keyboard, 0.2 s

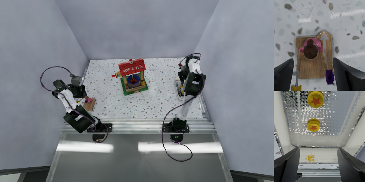R 385 844 565, 5 100 -3, 99 -5 15, 53. L -479 775 448, 10 76 64, 99 0 -15, 54. Camera 932, -4 86 51, 100 5 0

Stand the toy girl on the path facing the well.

R> a2 f7 s8 k1 x1 L> f1
